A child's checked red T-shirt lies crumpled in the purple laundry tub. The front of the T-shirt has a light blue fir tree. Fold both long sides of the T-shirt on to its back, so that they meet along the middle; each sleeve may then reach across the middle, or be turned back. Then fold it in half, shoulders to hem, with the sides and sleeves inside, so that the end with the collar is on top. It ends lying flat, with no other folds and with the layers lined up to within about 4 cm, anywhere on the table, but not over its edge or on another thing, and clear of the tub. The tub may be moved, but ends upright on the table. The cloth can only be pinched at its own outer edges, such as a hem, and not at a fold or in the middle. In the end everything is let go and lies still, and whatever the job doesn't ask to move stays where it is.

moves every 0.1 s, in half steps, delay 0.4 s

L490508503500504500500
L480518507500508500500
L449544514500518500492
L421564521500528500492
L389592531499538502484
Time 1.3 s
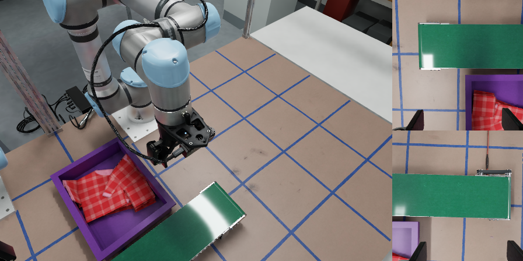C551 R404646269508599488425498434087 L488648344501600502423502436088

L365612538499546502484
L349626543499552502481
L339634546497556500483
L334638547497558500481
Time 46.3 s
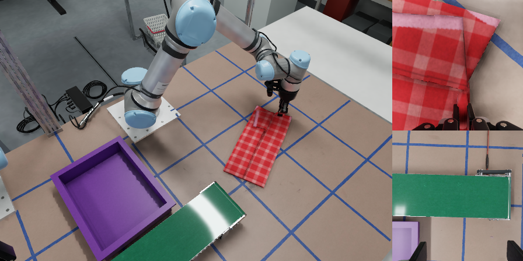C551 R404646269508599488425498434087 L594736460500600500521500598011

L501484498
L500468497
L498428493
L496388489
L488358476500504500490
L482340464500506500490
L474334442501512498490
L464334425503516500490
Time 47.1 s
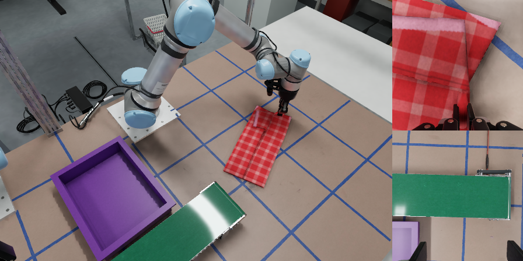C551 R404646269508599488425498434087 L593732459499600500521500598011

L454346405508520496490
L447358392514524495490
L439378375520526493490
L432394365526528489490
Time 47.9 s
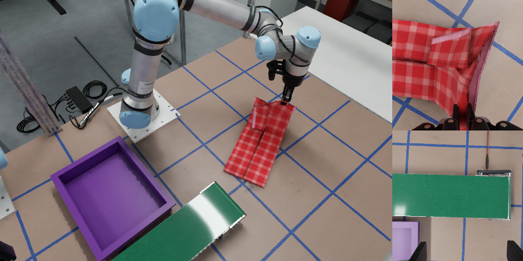C551 R404646269508599488425498434087 L585697440501600506533494594011

L420512341541528476490
L423530343539530475490
L426556350539530475490
L429576355538530474490
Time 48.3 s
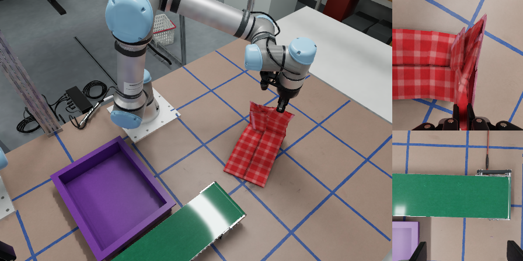C551 R404646269508599488425498434087 L575691421509597521543477587011

L437594369537526475490
L443606381533522477490
L452614401526516479490
L459618418521512483490
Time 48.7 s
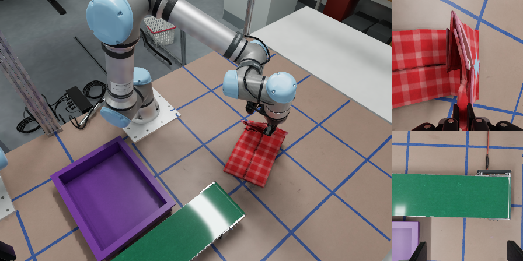C551 R404646269508599488425498434087 L567695405521592533549461577011

L467612435515508487490
L473604447512506491490
L479582461508504493490
L485564471506502495490
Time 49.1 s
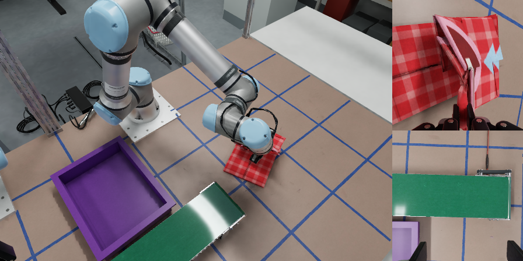C551 R404646269508599488425498434087 L561707390533584543552446566011

L491540483
L494524491
L498512496
L500506497
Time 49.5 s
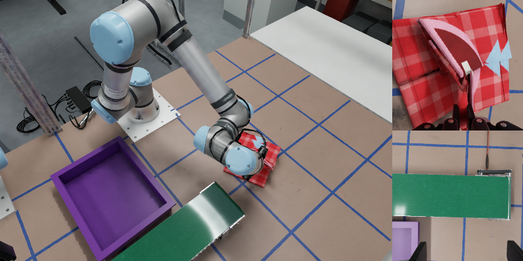C551 R404646269508599488425498434087 L557721382538580547551440561011

hold
hold
hold
hold
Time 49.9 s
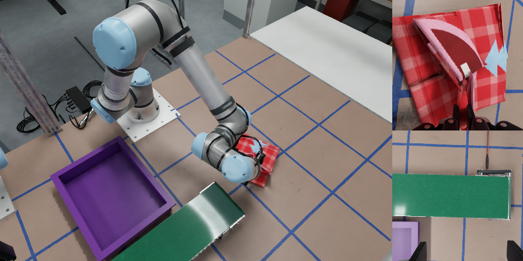C551 R404646269508599488425498434087 L556724381539579547551439560011

L500498500500500500514
L500496500
L500496500500500500519
L500496500500500500519
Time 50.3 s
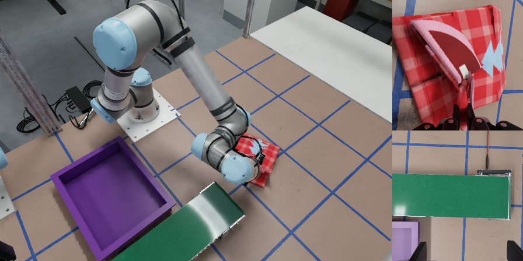C551 R404646269508599488425498434087 L556724381539579548551438560011

L498482499500500500515
L498468496
L496440495495500504500
L496418495490500507500
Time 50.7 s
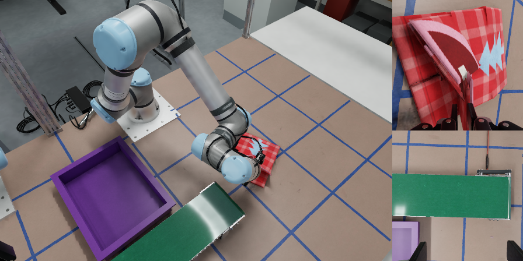C551 R404646269508599488425498434087 L556724381539579548551438560025

L508416509474500521500
L522420524459500534500
L535430540444500548500
L544438551432500556500
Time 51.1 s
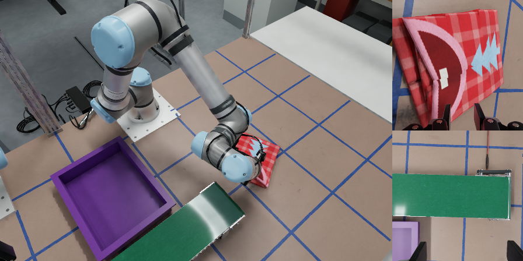C551 R404646269508599488425498434087 L556719381539579547551439561030

L546446552432500556500
L545452550434500553500
L535460540446500542500
L530468530459500531500
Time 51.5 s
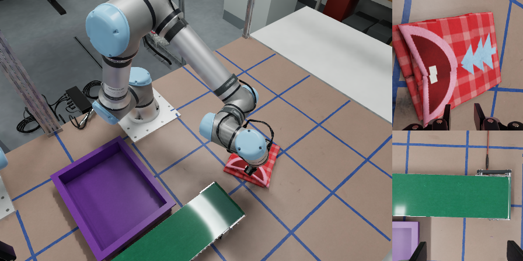C551 R404646269508599488425498434087 L558711383528589535558455568030

L518478519473500519500
L512486511483500512500
L505492506491500506500
L503496502
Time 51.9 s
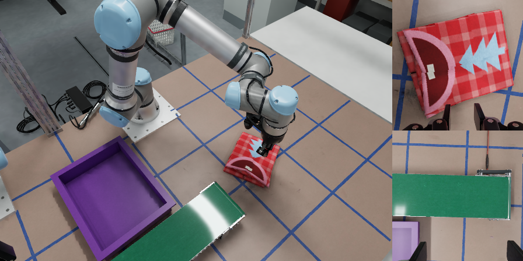C551 R404646269508599488425498434087 L563705389504600507564492576030

hold
hold
hold
hold
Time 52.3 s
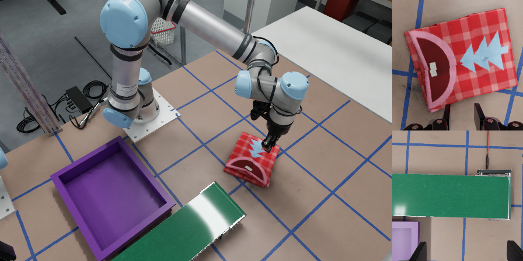C551 R404646269508599488425498434087 L565704391500600501564500577030

hold
hold
hold
hold
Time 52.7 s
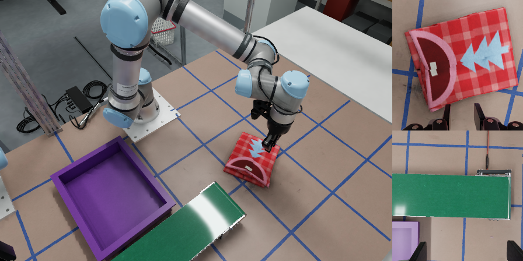C551 R404646269508599488425498434087 L565704391499600500564500577030

hold
hold
hold
hold
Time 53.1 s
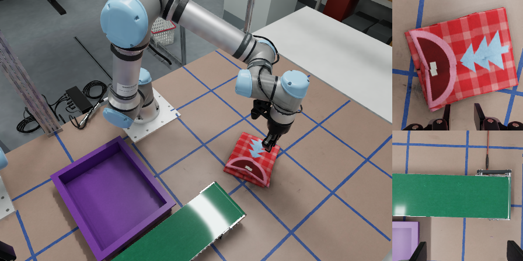C551 R404646269508599488425498434087 L565704391499600500564500577030

hold
hold
hold
hold
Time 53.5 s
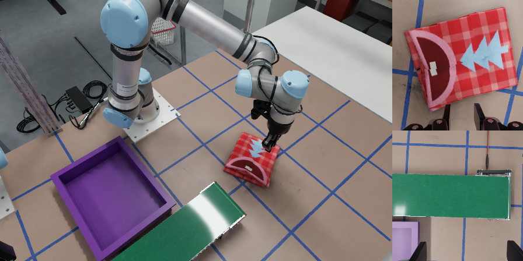C551 R404646269508599488425498434087 L565704391500600500564500577030

done
